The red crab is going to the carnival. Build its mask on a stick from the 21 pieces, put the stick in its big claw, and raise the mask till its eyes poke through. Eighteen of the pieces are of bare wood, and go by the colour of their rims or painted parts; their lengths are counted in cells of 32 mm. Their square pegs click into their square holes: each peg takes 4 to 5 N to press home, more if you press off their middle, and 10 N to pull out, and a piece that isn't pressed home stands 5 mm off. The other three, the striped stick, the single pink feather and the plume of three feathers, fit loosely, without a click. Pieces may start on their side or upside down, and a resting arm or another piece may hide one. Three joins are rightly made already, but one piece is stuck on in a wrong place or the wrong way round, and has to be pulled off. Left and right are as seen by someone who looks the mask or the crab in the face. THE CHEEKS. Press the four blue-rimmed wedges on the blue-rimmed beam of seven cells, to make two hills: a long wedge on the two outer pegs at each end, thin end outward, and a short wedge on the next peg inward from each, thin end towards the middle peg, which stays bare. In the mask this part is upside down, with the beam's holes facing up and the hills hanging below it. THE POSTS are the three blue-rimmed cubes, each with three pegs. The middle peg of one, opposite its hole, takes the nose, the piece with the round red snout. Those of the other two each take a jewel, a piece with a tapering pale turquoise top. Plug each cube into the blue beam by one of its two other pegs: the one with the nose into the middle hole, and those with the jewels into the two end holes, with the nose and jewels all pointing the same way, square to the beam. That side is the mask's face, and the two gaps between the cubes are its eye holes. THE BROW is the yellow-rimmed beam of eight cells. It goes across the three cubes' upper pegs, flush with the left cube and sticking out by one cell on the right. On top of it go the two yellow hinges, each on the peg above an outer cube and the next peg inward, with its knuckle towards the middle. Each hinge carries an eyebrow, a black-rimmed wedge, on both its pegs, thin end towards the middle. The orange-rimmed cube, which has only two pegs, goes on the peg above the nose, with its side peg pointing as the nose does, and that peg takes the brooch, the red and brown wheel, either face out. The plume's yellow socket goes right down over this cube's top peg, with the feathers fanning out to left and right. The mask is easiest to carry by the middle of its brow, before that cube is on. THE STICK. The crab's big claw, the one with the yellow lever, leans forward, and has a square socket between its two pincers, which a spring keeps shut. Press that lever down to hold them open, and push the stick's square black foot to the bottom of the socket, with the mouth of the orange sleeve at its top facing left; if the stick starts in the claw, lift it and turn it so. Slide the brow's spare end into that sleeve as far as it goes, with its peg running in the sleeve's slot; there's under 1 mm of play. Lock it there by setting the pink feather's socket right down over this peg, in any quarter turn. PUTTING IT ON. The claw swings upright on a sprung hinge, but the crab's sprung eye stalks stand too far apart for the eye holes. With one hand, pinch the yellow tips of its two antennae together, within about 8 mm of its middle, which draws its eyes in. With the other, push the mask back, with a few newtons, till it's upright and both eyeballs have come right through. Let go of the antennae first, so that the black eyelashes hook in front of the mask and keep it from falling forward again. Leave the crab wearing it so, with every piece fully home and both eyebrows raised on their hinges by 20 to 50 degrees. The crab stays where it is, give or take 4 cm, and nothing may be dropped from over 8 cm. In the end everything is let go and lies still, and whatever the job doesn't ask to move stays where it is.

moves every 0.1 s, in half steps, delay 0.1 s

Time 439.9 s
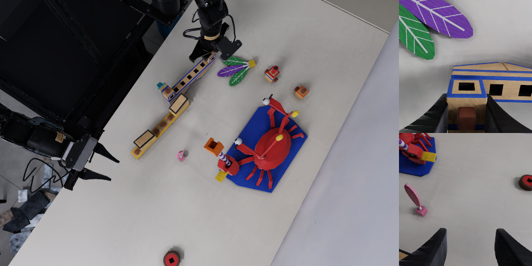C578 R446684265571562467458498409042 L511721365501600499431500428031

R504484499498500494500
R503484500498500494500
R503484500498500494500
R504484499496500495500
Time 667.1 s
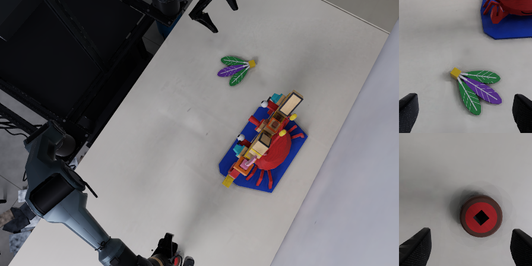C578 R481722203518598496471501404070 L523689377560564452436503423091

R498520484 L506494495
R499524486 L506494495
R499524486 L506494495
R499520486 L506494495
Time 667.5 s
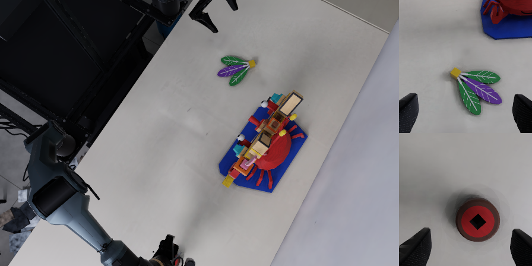C578 R481723202517598496470501405070 L523689377560564452436503423091

R498516487 L506494495
R498512487 L506494495
R498512487 L506494495
R499512488 L506494495
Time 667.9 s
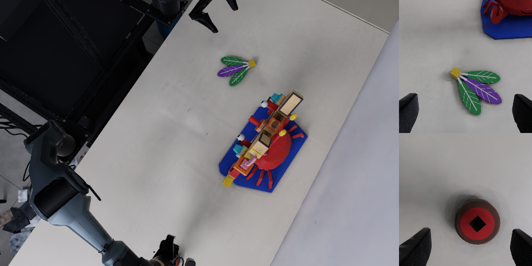C578 R481725201518598496470501405070 L523689377560564452436503423091

R498512487 L506494495
R497512490 L506494495
R497512490 L506494495
R497512490 L506494495
R497510490 L506494495
R497512490 L506494495
R497510490 L506494495
R499508491 L506494495
R499506491 L506494495
R499506491 L506494495
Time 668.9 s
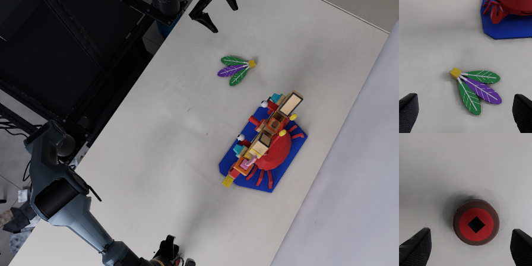C578 R481725201517598496470501405070 L523689377560564452436503423091

R499506491 L506494495
R499506491 L506494495
R499506491 L506494495
R499506491 L506494495
R498506494 L506494495
R499504496 L506494495
L506494495
L506494495
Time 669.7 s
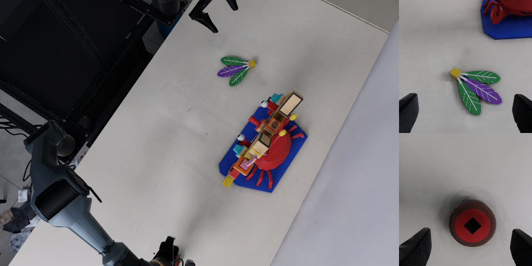C578 R481726200517598495470501405070 L523689377560564452436503423091

L506494495
R503510500 L506494495
R505520504501498502500 L506494495
R508530504 L506494495
R508534504 L506494495
R510530503498498501500 L506494495
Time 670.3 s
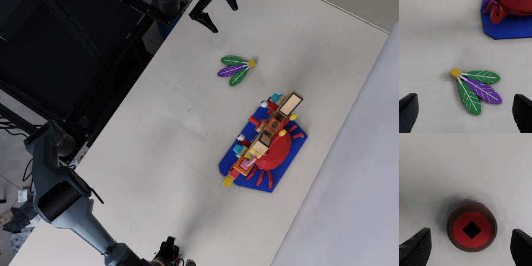C578 R481730200517599496469501405070 L523689377560564452436503423091

R510522503 L506494495
R508518504 L506494495
R506520508 L506494495
R504522509 L506494495
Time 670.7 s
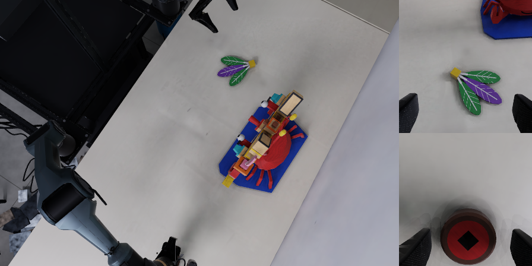C578 R482732199517598494469500405070 L523689377560564452436503423091

R504522509 L506494495
R504520509 L506494495
R504518509 L506494495
R504512509 L506494495
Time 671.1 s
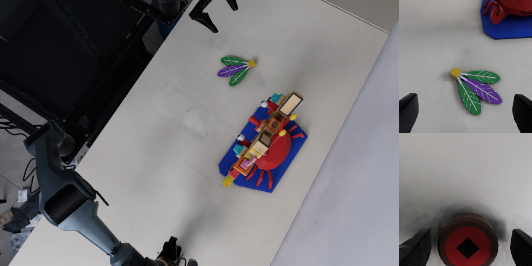C578 R482735199517598494469500405070 L523689377560564452436503423091

R504508509 L506494495
R504504509502498499460 L506494495
R504504509502498499460 L506494495
R503504510500498500460 L506494495
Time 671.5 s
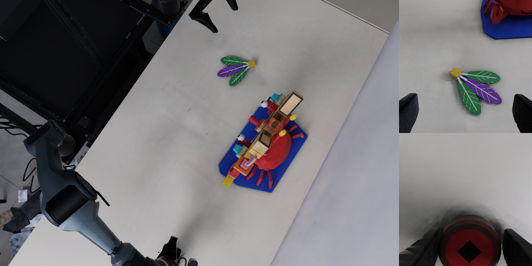C578 R482736199517598494469500405054 L523689377560564452436503423091

R503504510501498502460 L506494495
R503504510501498502460 L506494495
R503504510503498500460 L506494495
R503504510 L506494495
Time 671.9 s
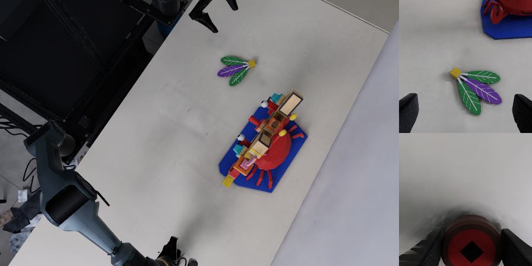C578 R482736198517598494469500405051 L523689377560564452436503423091

R503504510 L506494495
R503504510 L506494495
R503504510 L505496496
R501504509 L505496496
R501504509 L505496496
R501504509 L505496496
R501504509 L505496496
R501504509 L505496496
R501504509 L505496496
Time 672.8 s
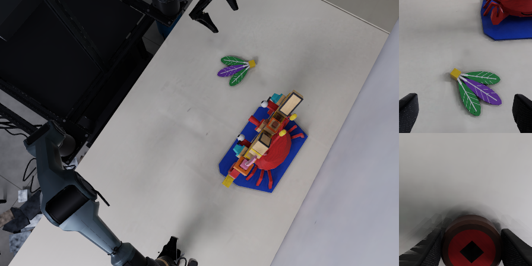C578 R482736198517598494470500405051 L523689377560564452436502423091

R500504507 L505498496
R500502507 L503498498
R500502507 L503498498
R500504507 L503498498
R500502507 L503498498
R500502507 L503498498
R500504507 L503498498
R500502507 L503498498
R500502507 L503498498
R500502507 L503498498
R500500507 L503498498
R500490507 L503498498
R500482507
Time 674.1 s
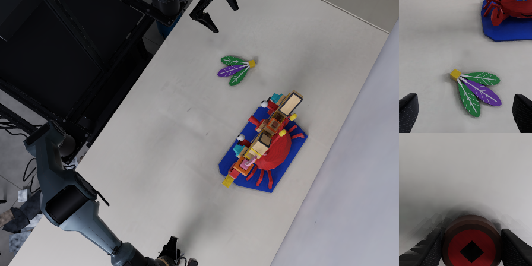C578 R482736199517598494470499405051 L523689377561563452437502423091

R506462508499500498490
R508442504
R531420505491496487490
R550404504485492479490
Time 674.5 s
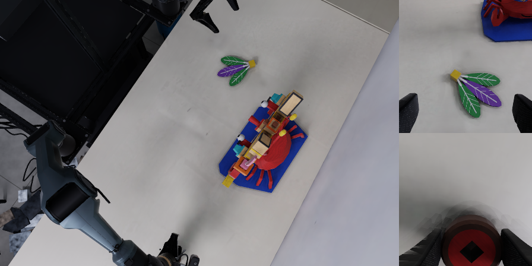C578 R483733202516599496472501404051 L523689377561563452437502423091

R576394510478488469490
R589392515474484464490
R594392521473482463490
R592392525473482463490
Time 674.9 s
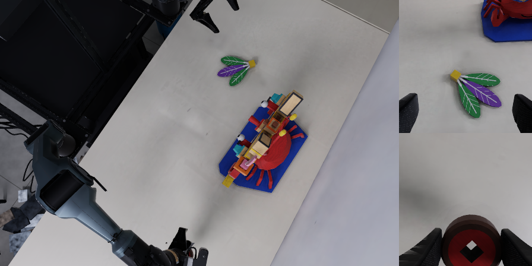C578 R497719207532594489481495402051 L523688377561563452437502423091

R586388527472484461490
R583384529474486460490
R578380533474486460490
R574376535474486460490
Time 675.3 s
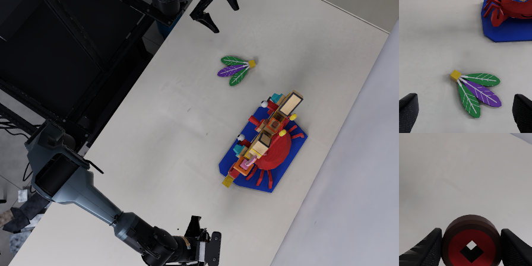C578 R511705214550585483490486401051 L523688377561563452437502423091

R568372540474486460490
R565370542475488459490
R558368547475490459490
R552366549477490458490
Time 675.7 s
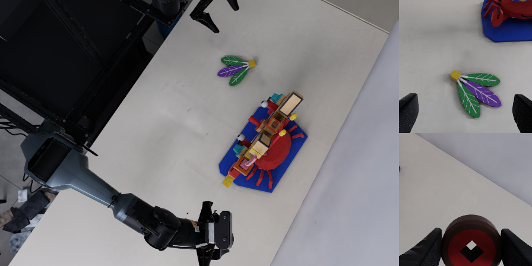C578 R521691222565574480495478403051 L523688377561563452437502423091

R546364551477490458490
R542364551477492458490
R536362553478492456490
R531362557478494456490
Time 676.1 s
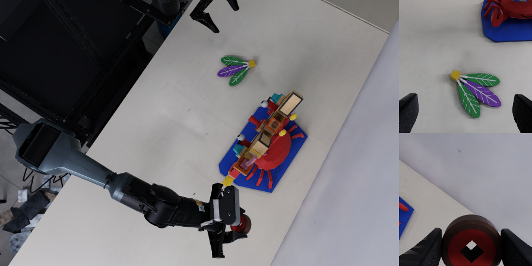C578 R531673235581555479498467405051 L523688377561563452437502423091

R524360561480494455490
R518360563480496455490
R512360565482496454490
R509362567482498454490
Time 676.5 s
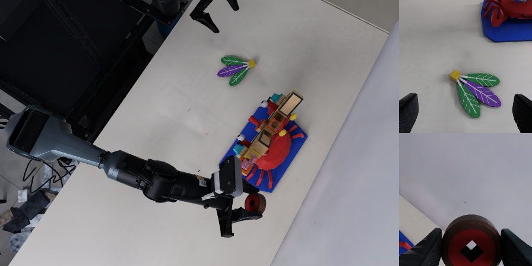C578 R535658246590538480496461408051 L523688377561563452437502423091

R507368571483500453490
R504374578485502452490
R505398575487504455490
R505420573486508461490
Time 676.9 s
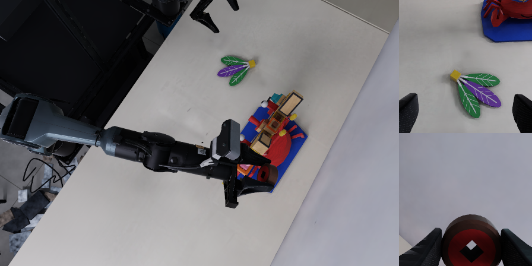C578 R539642263597513481489455412051 L523688377561563452437502423091

R504438556488510467490
R505464551490512473490
R509486550492514476490
R512502543492516481490
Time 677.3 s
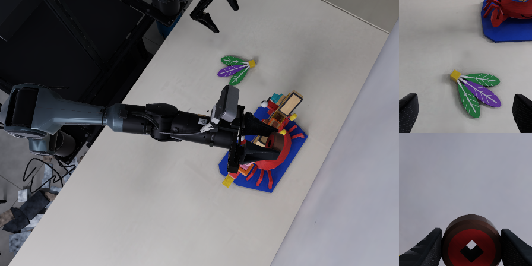C578 R541637275598500479481452414051 L523688377561563452437502423091

R512524538492516489490
R511536539491518491490
R510538535491518491490
R505544531491518494490
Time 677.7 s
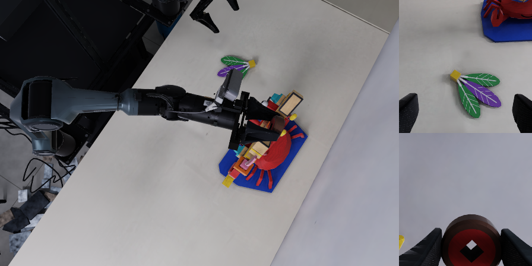C578 R544646286596494472473449418051 L523688377561563452437502423091

R499548530489518498490
R498546528489518498490
R494548526487518499490
R490550527487520499490
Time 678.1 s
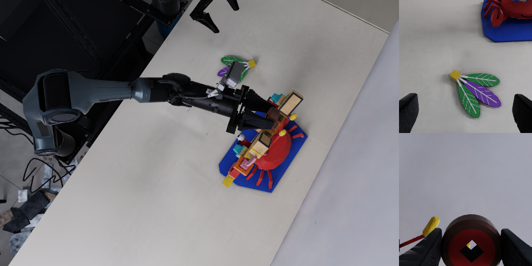C578 R544657294594494466469443424051 L523688377561563452437502423091

R488548524486520501490
R483548524484520502490
R479550525484518502490
R479546522484518502490
